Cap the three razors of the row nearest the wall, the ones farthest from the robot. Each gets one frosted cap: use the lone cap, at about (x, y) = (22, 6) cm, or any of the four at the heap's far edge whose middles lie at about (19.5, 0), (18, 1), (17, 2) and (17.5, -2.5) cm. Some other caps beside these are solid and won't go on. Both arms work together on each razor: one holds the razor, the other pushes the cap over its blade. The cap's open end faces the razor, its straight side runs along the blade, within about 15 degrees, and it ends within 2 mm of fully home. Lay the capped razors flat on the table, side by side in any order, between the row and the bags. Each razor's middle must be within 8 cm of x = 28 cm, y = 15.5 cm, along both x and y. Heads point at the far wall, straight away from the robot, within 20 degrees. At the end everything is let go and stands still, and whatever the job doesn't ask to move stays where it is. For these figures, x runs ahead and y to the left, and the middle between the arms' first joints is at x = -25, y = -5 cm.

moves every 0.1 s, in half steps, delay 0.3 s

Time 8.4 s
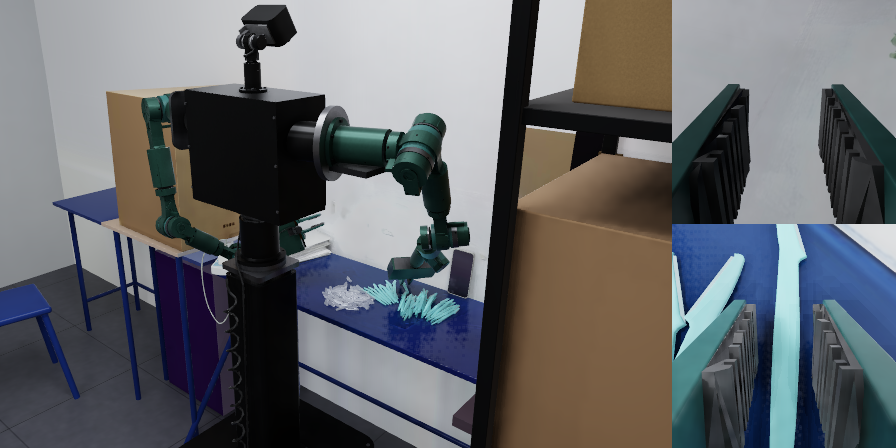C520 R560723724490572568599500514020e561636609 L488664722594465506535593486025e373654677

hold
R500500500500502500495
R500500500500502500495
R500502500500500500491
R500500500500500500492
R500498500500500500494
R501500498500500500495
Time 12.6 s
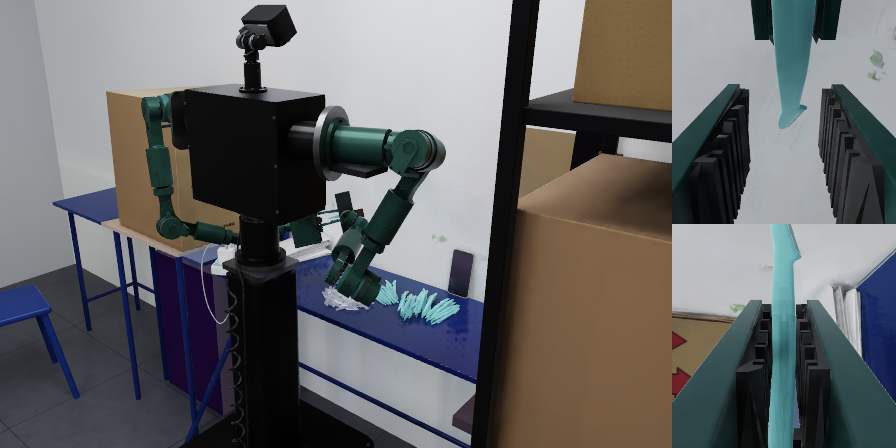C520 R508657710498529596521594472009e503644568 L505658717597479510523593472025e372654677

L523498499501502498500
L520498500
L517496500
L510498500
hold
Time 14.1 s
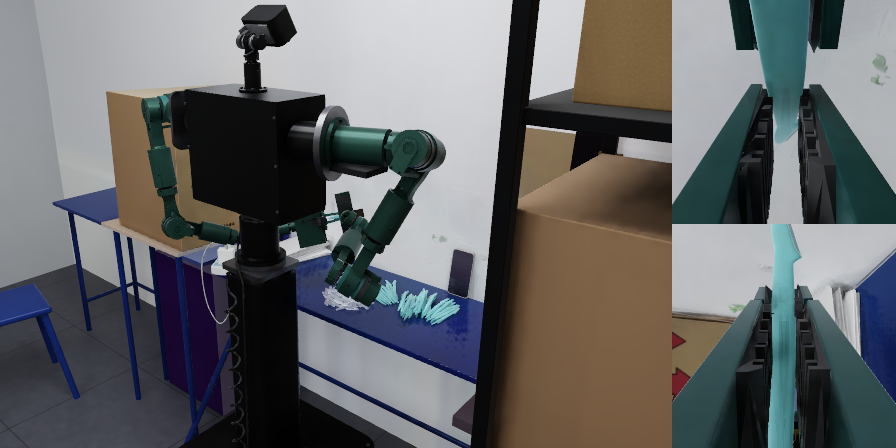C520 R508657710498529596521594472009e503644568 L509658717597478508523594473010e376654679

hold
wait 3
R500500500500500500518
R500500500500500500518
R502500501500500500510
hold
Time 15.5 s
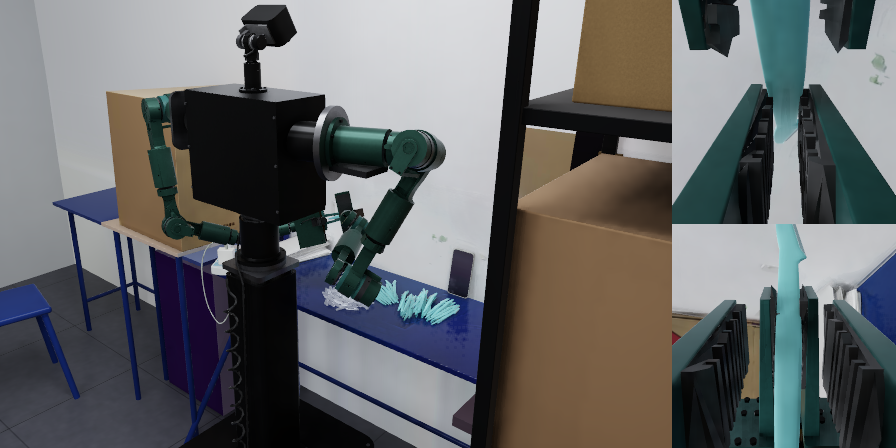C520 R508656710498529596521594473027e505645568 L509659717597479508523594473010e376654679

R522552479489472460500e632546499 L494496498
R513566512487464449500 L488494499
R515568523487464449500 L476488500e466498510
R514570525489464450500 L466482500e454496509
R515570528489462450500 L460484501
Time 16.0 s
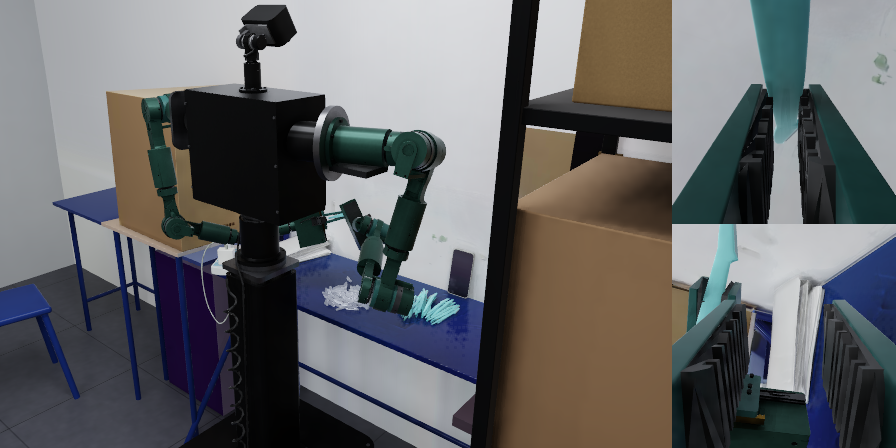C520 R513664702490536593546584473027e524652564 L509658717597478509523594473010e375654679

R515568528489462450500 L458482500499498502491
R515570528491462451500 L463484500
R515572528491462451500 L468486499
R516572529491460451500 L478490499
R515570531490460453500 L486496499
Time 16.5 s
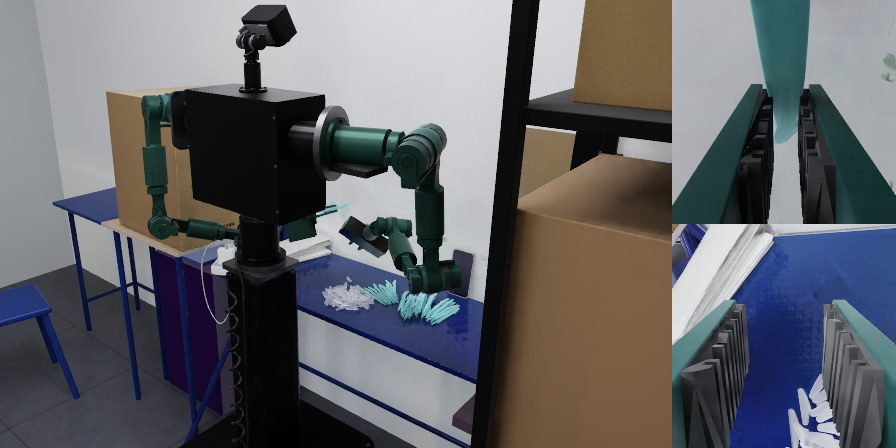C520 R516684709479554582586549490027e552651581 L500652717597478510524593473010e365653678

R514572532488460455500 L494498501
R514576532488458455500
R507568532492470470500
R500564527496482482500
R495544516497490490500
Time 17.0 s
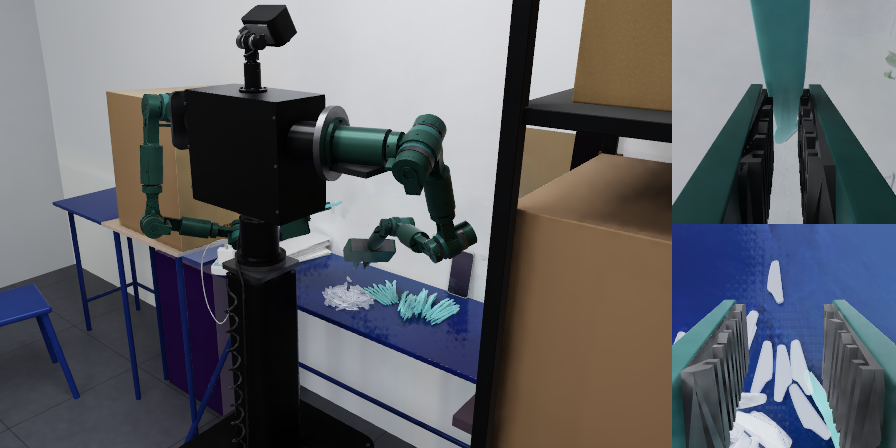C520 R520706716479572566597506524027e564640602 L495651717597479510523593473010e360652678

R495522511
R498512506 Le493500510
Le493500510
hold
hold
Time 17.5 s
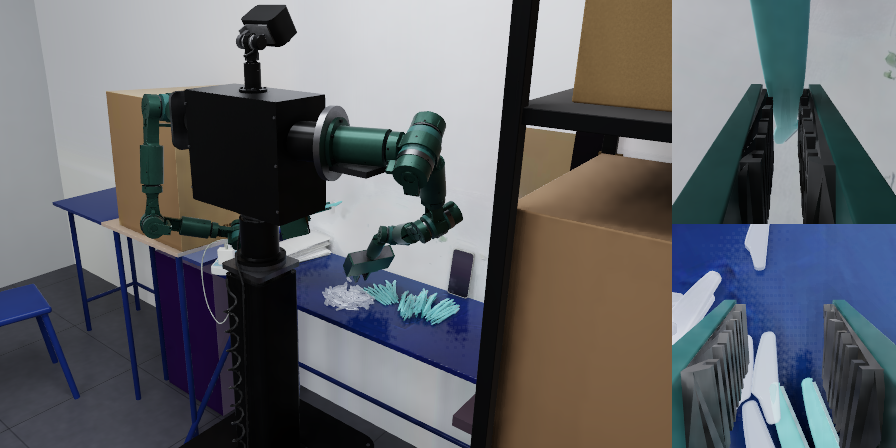C520 R520719720481577561593495536027e559632614 L495651717597479510523593473010e360652678

hold
hold
R503502502500500500495
R504506505500500500495
R504508505502502501494
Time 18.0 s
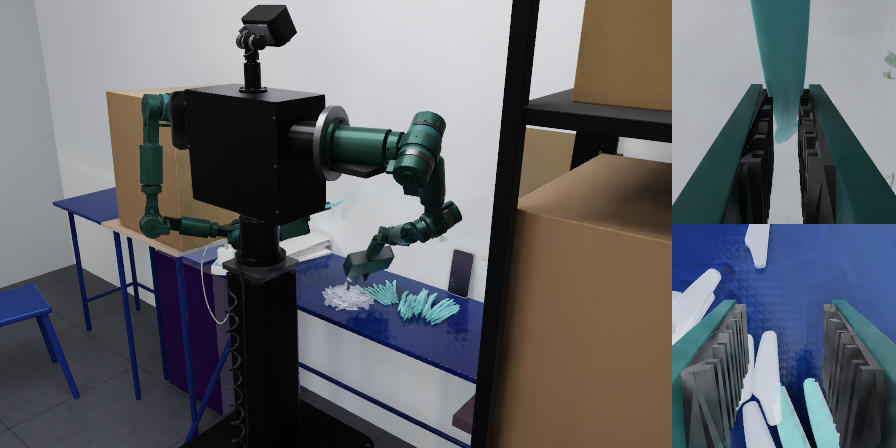C520 R520719721481577561593495536027e558632614 L495651717597479510523593473010e360652679

R504508505
R504506505
R500506503
R500506503
R500504500
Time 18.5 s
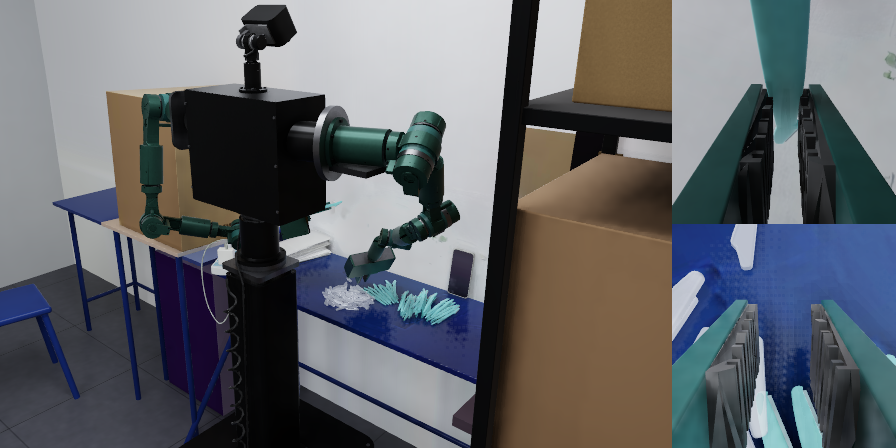C520 R521720722481577561593495536019e557631615 L495651717597479510523593473010e360652679

R500502500
R501504498
R501504498
R500508497500502500500
R500506500500508500500
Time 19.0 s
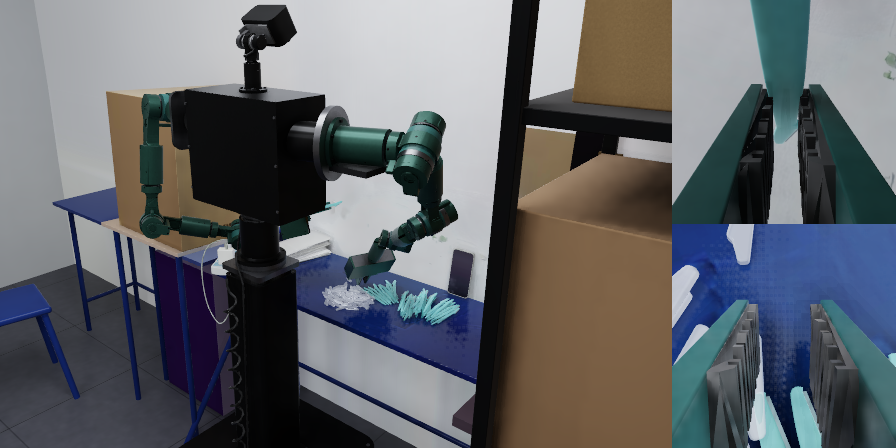C520 R522722722481577561593495536019e555631616 L495651717597479510523593473010e360652679

R498502503500512500500
R497504508500522497500
R495504514500530497500
R499502514501522498500
R505502511500514500500
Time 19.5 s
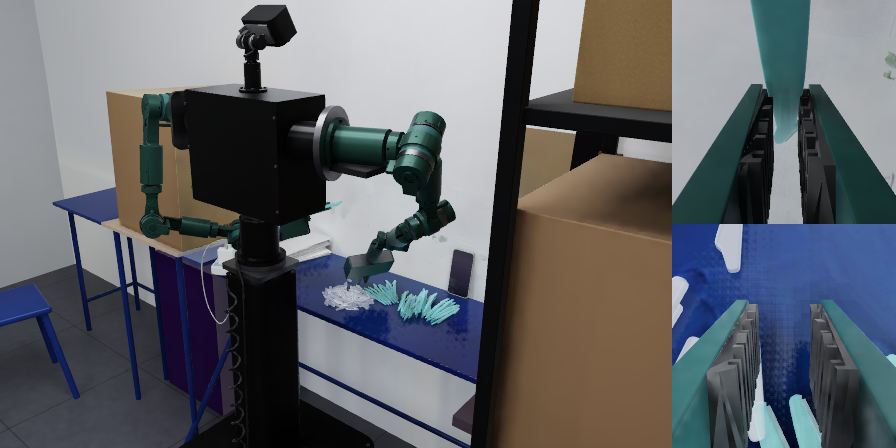C520 R522722724486576564596495527019e553631616 L495651717597479510523593473010e360652679

R510502510500508500500
R515502511
R517502507
R518502506
R518502503
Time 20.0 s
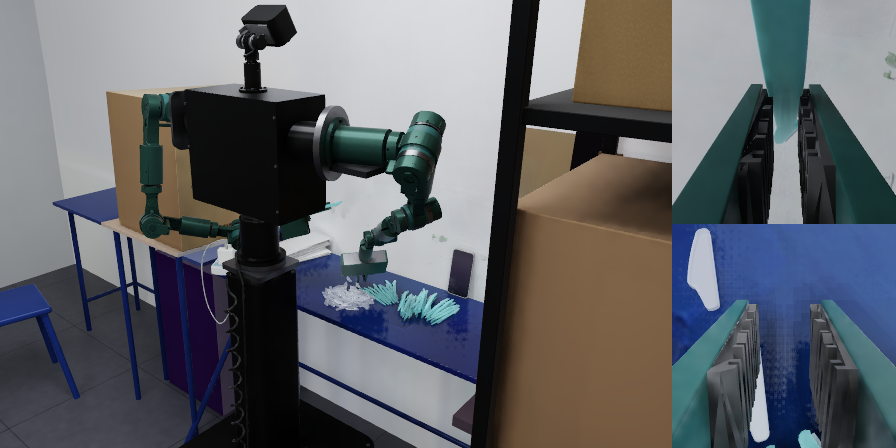C520 R522722727496575566599496511019e545628620 L495651717597479510523593473010e360652679

R515502503
R508490506
R501474508
R486468492505490506500
R470464476511480513500
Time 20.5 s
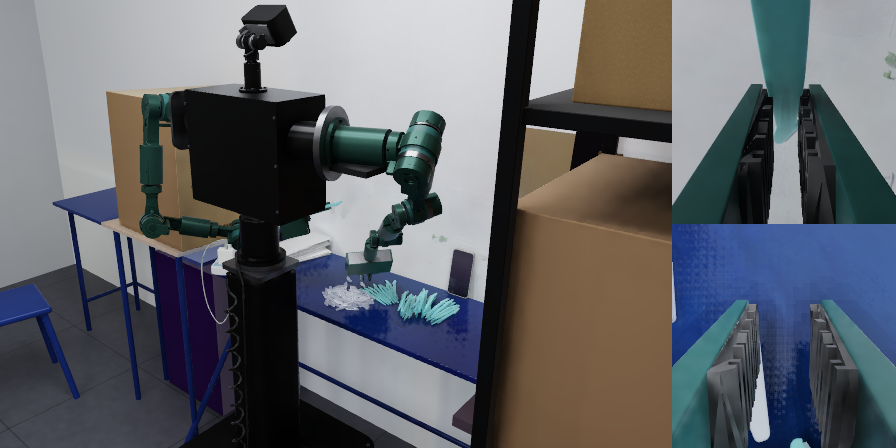C520 R526722729496576565599495511019e546626622 L495651717597479510523593473010e360652679

R481496482507486507500
R497522498
R496514502
hold
hold
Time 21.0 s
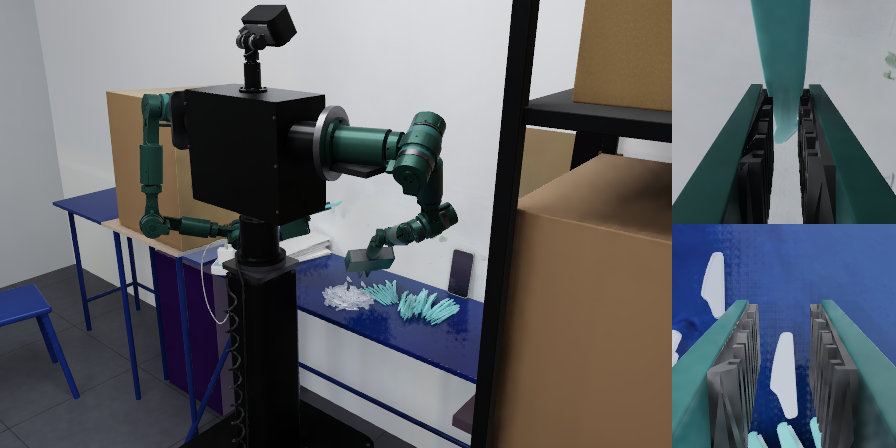C520 R523718726487572568598499520018e555632615 L495651717597479510523593473010e360652679

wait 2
R500504503499498502500
R501508506499496502500
R501506506502496501500
R499504504
R500506503499498502500
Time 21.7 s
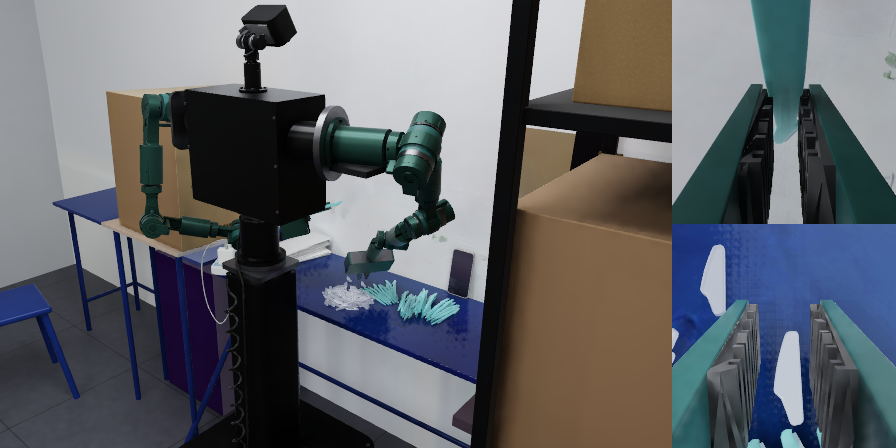C520 R523719727485573567598500522018e553631617 L495651717597479510523593473010e360652679

R499506502
R500504503
R499504502
R499504502
R500504500
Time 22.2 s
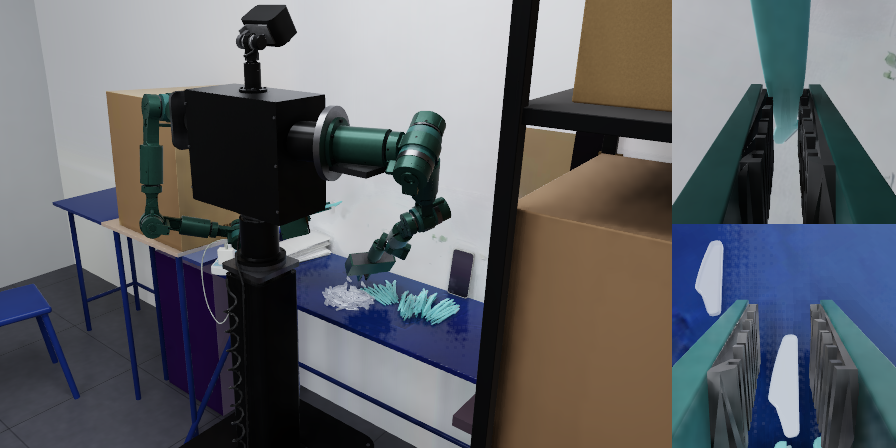C520 R523721728483572567597500525018e551629619 L495651717597479510523593473010e360652679

R498506499
R500506497
R500506497
R501506496
R501504496
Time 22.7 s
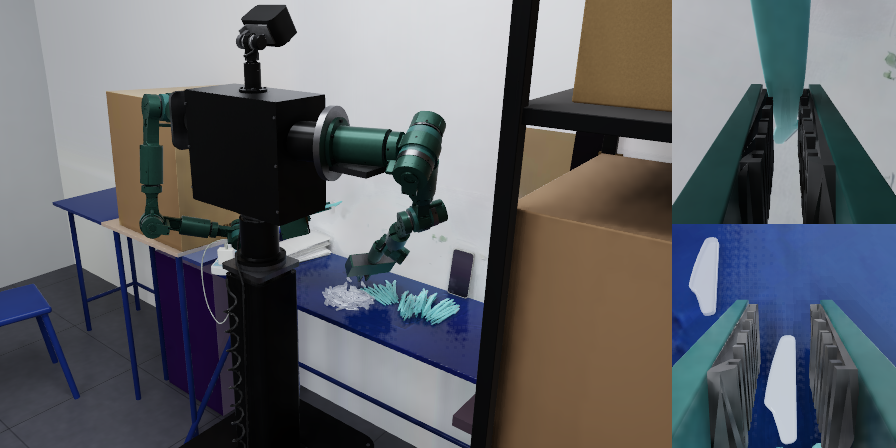C520 R523722728483572567597500525018e548629619 L495651717597479510523593473010e360652679

R501506496
R501506496
R501502496
hold
hold
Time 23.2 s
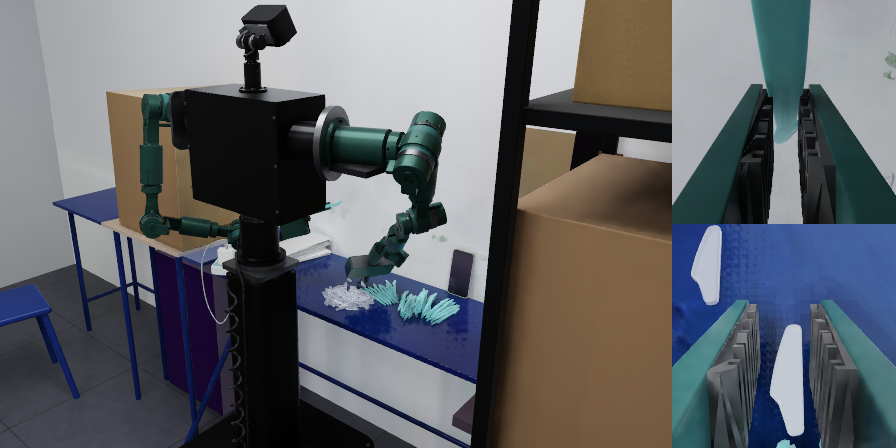C520 R522723727483572567597500525018e548630618 L495651717597479510523593473010e360652679

hold
hold
R500500500500498500495
R500500500500498500495
R500502500499500502492
R500502500500500500493
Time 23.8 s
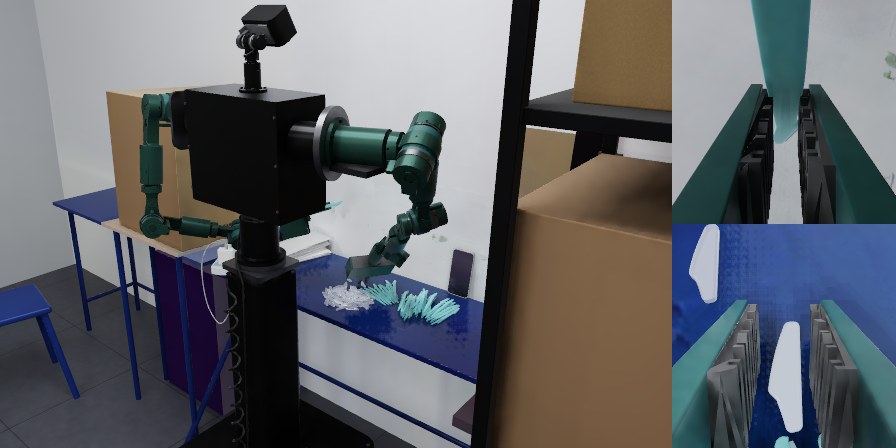C520 R523723727483572567597500525017e548630618 L495651717597479510523593473010e360652679

R499500502502500501494
R500500500500498500495
R500500500499500502495
R499500502501500498505
hold
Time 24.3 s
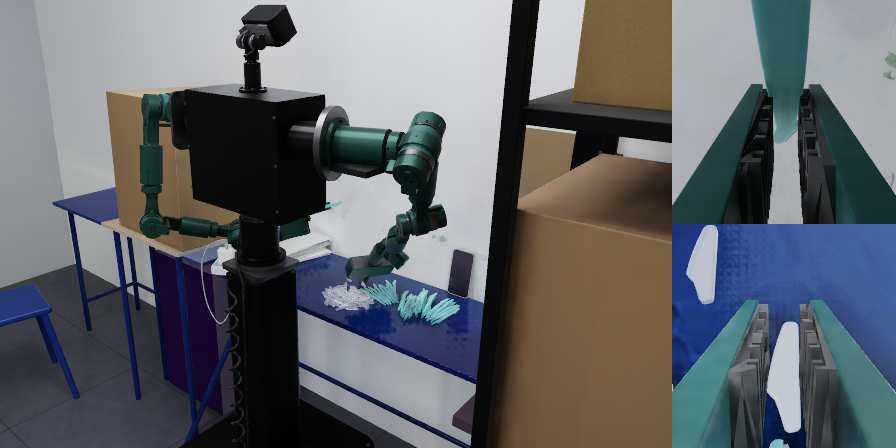C520 R523723727482572568597500525012e548630618 L495651717597479510523593473010e360652679

hold
hold
hold
R497494500
R496486502499498502500
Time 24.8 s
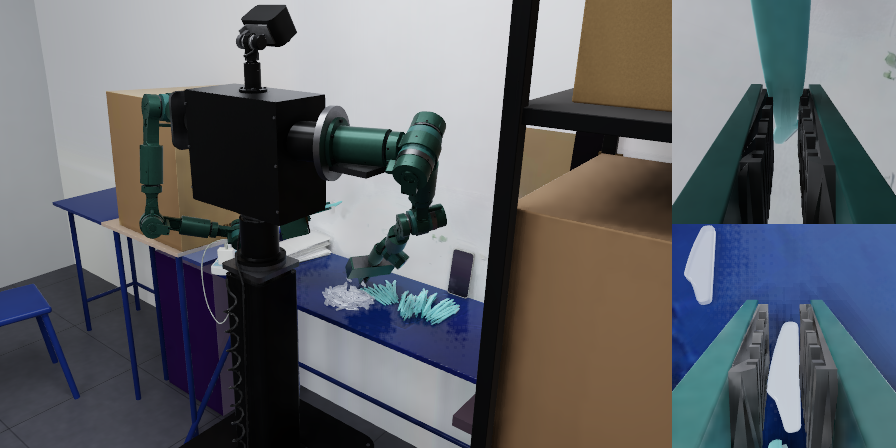C520 R523723727483572568597500525012e548630618 L495651717597479510523593473010e360652679

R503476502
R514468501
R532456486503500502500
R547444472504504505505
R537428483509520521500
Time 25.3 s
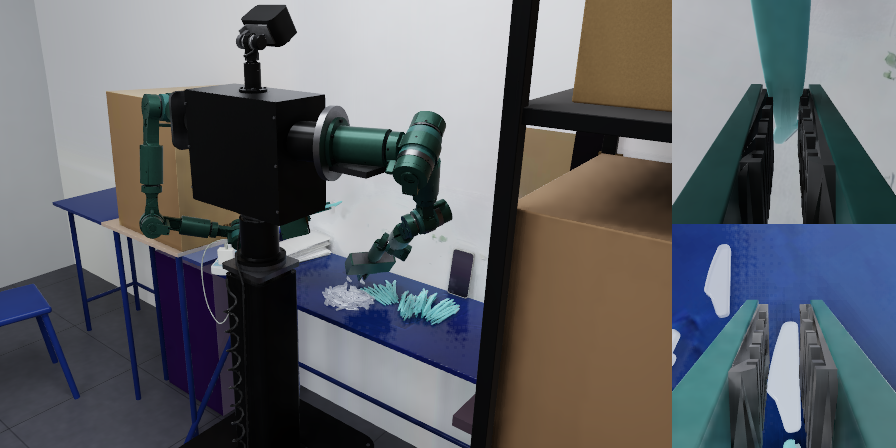C520 R522719727481572567597502525010e553631616 L495651717597479510523593473010e360652679

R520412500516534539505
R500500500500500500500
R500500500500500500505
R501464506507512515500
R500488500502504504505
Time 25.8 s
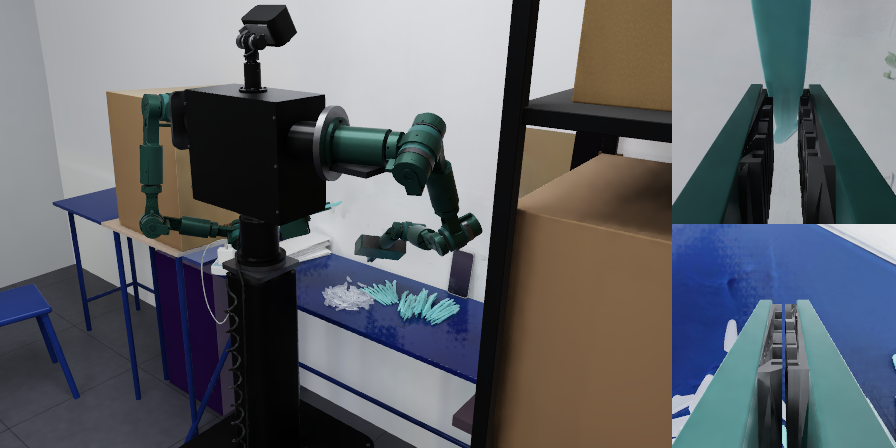C520 R529704724479564574598516514002e569637604 L495651717597479510523593473010e360652679

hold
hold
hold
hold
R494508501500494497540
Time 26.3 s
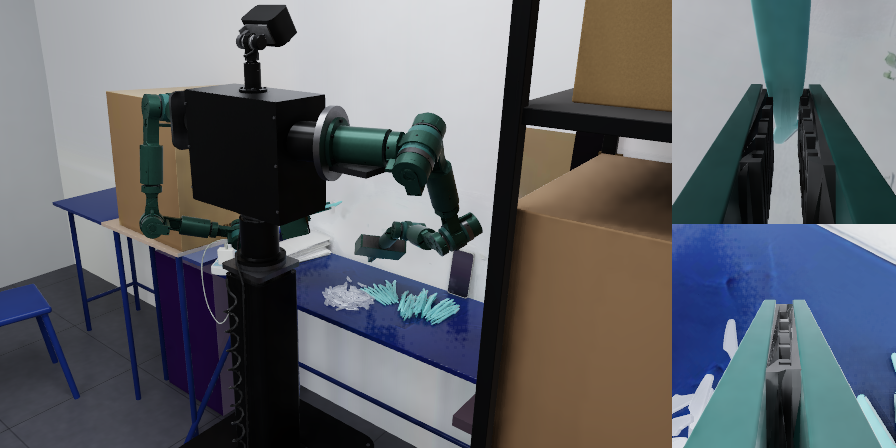C520 R529702725479563575598518511000e569637604 L495651717597479510523593473010e360652679

R488518499497488493540
R480530498495478486536
R474538498492472480525
R478536499494474481513
R480532500497478483500
R487522501498486489500
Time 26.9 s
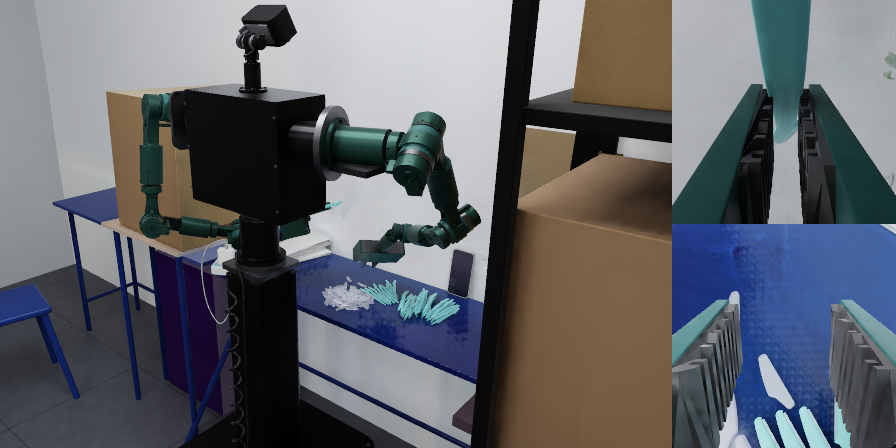C520 R526708724476568570597511523037e569633608 L495651717597479510523593473010e360652679

R490510500497492493500
R496504499
hold
hold
hold
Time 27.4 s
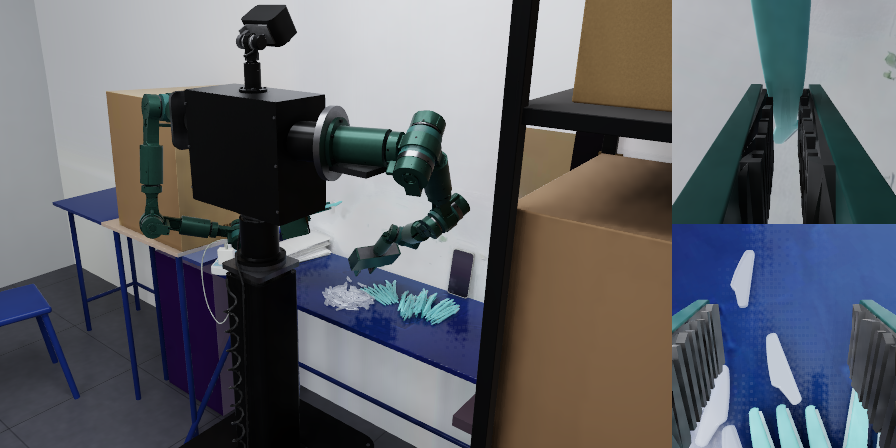C520 R523714724474572564593500537045e564629615 L495651717597479510523593473010e360652679

R504506505500502497495
R506512509498506496495
R504512508498506496490
R504512508498506496490
R503512507498506496490
R501510506498504496490
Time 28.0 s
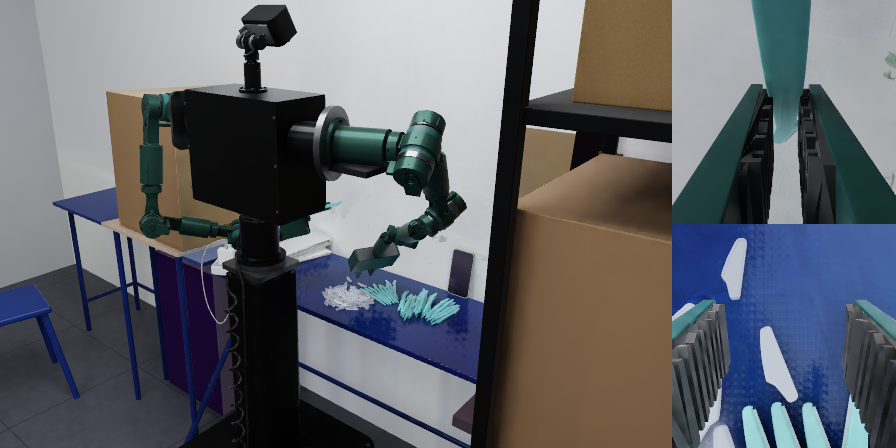C520 R523716724477574563594499535039e562628617 L495651717597479510523593473010e360652679

R503510507498504496490
R503508507500504497493
R499508504
R500508503498502499500
R500508503
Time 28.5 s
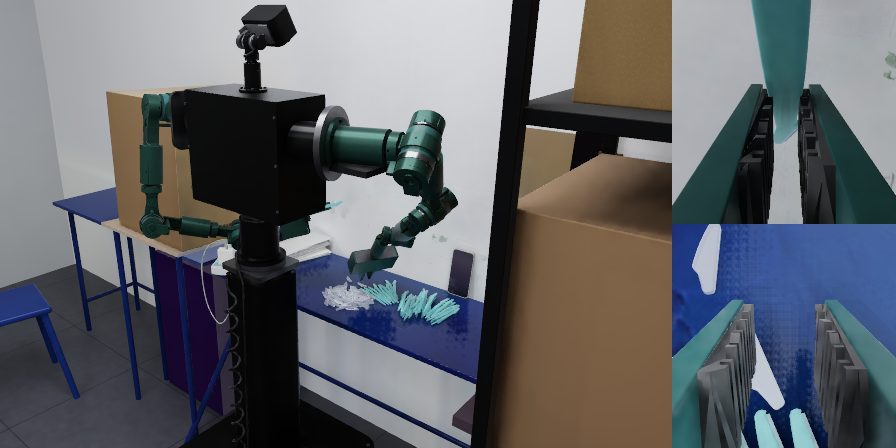C520 R525719726483576563595496531021e557626620 L495651717597479510523593473010e360652679

R499506502
R499506502
R499506502
R497504500
R498504499
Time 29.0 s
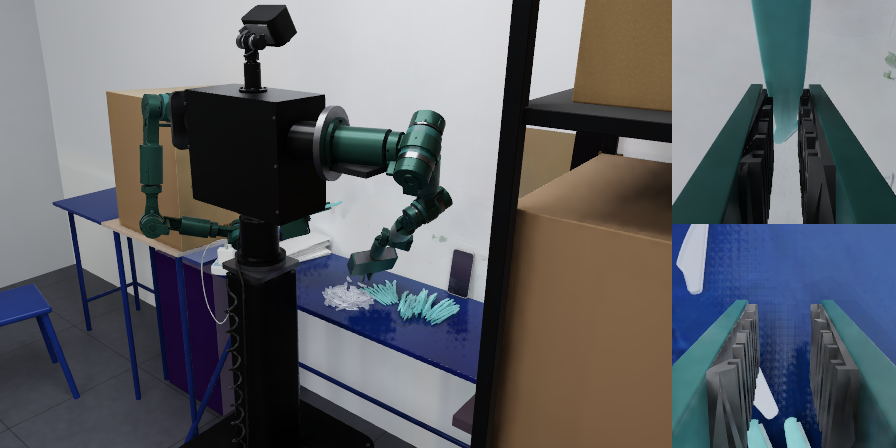C520 R525721727485576563595495529019e553625622 L495651717597479510523593473010e360652679

R500504500
R500504500
R501506498500510500500
R505508496500518500500
R505504496500514497500
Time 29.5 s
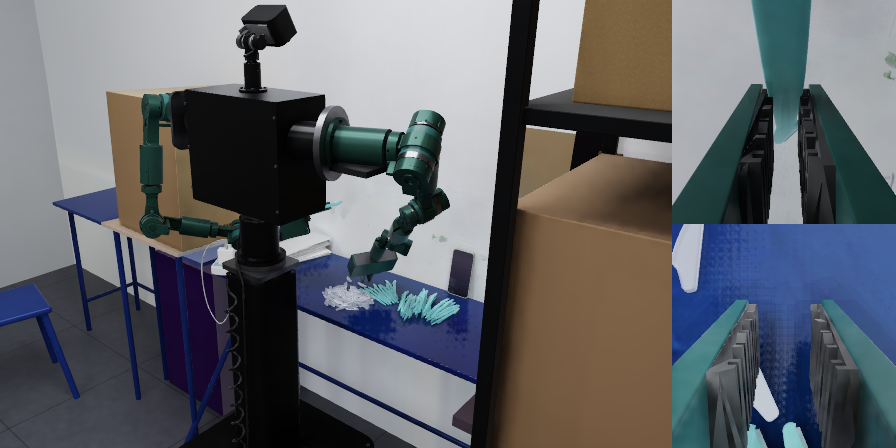C520 R525722727485576563596495529019e551625622 L495651717597479510523593473010e360652679

R502502497500510497500
R504502498500516497500e487492508
R508502496500524497500e473490510
R508504496500526497500
R507504497500526497500
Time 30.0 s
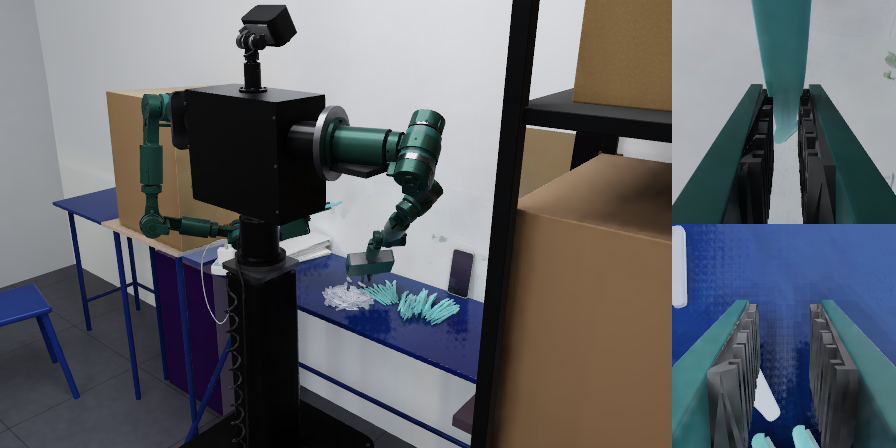C520 R525722728493575565599496514018e548622625 L495651717597479510523593473010e360652679

R505502496500524497500
R505502496498522496500e475532480
R504494501497512498500e494528481
R508486503e521526481
R494480501503480502500
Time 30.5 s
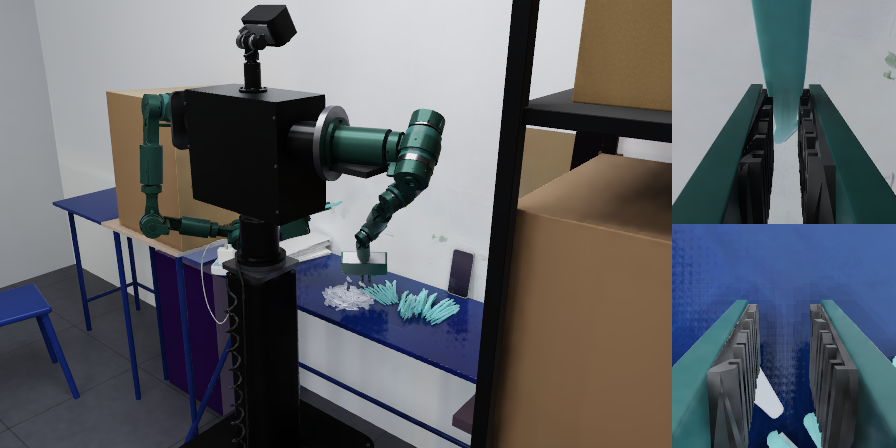C520 R526722727509575565599497490018e539618628 L495651717597479510523593473010e360652679

R485484494506458505500
R485496487505452506500
R485498489506450509500
R488500496504466508500
R496504502504480505500e502502497
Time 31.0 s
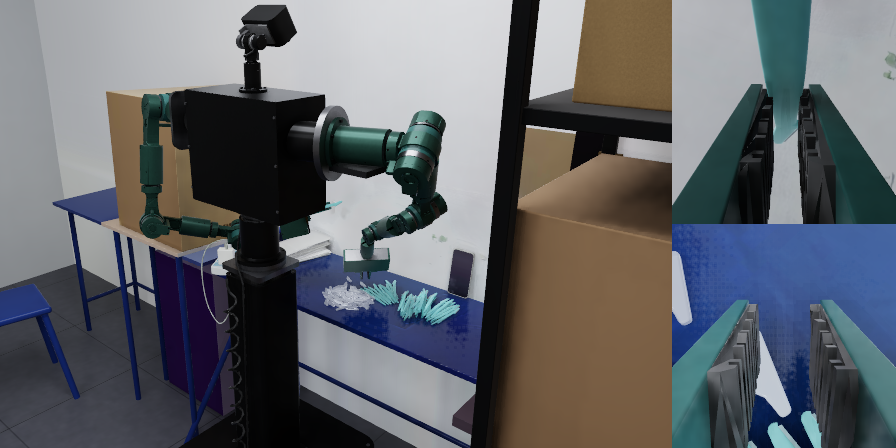C520 R525719726497575566600497508018e551628619 L495651717597479510523593473010e360652679

R500504503502494504500
hold
hold
hold
hold
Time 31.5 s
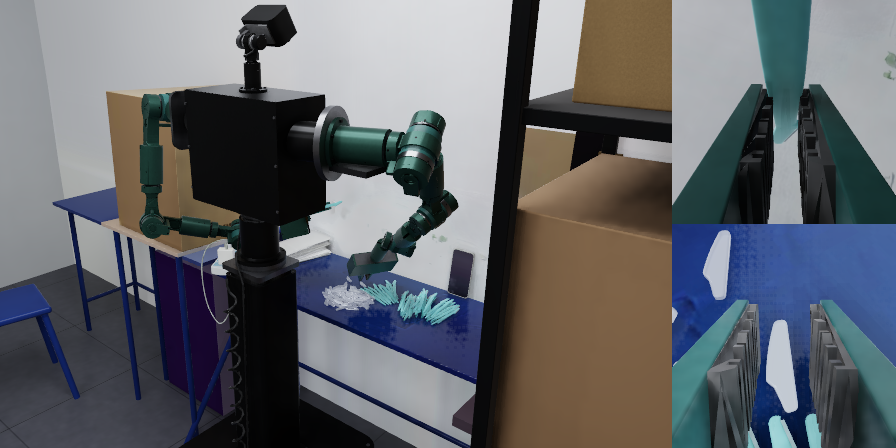C520 R523720725480572566596499529018e557628618 L495651717597479510523593473010e360652679

R498502503500498500500
R495506506
R495508506502498501500
R495506506
R496506502
R496504502
R500506500
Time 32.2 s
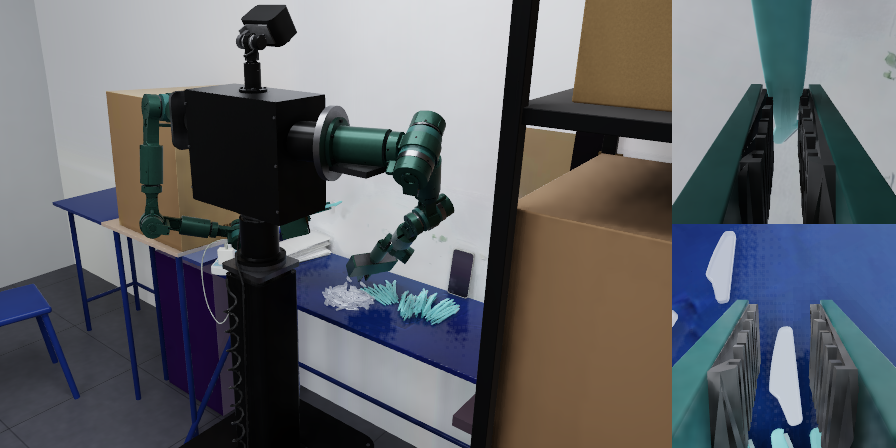C520 R522721726479572566595499532018e554629618 L495651717597479510523593473010e360652679

R498504499
R501506496
R501506496
R501506496
R501504496
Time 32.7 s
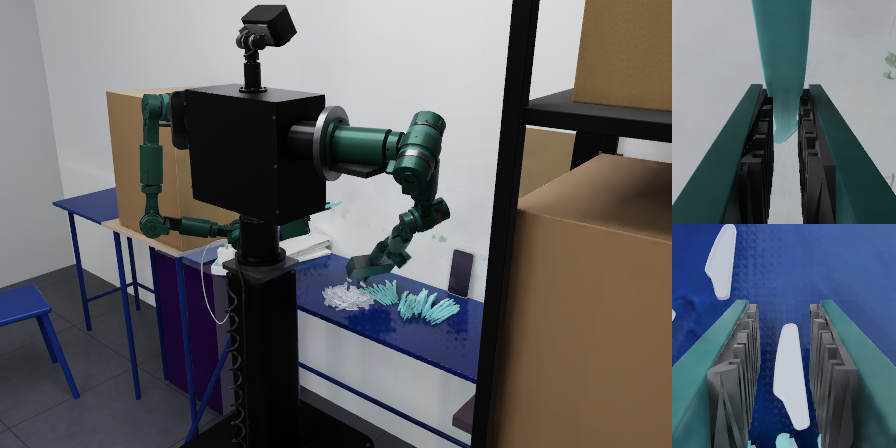C520 R522722726478572566595500531018e550629619 L495651717597479510523593473010e360652679

R501504496
R500504497
hold
hold
hold
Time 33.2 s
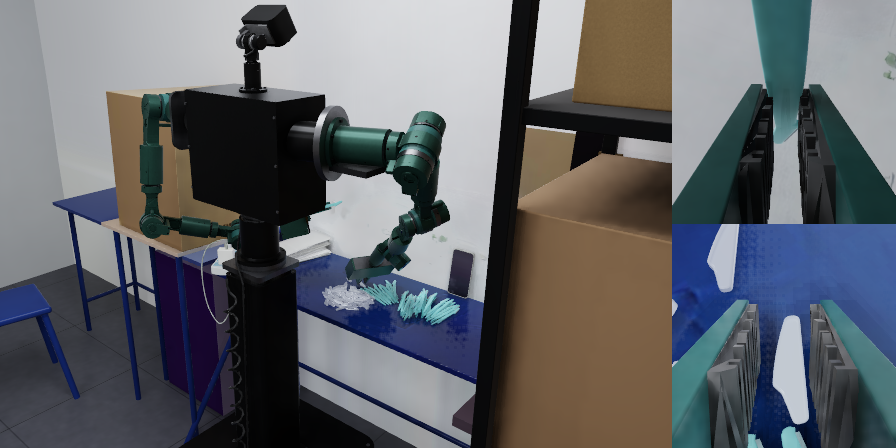C520 R522723726478572566595500531018e550630618 L495651717597479510523593473010e360652679

hold
R501502498500500500495
R501500498500500500495
R499502494498500499492
R500500497498500499493
R501498498501498498494
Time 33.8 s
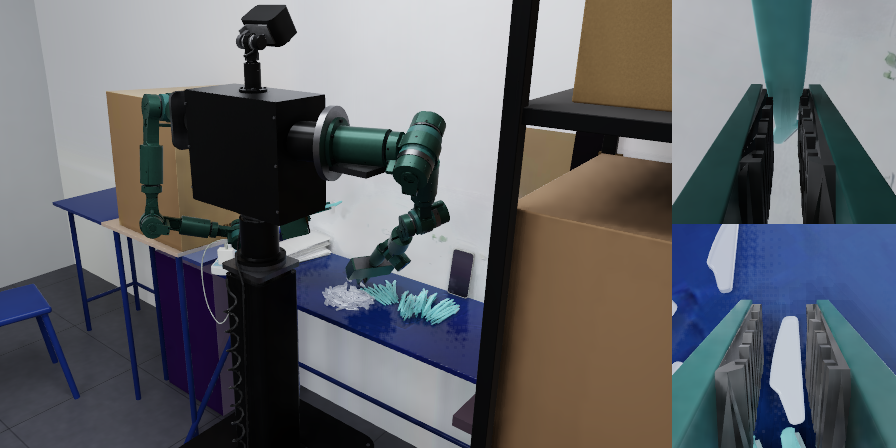C520 R522723726478571567595500531015e550630618 L495651717597479510523593473010e360652679

R501500498500498500495
R500502500500500500495
R500500500500500500505
hold
hold
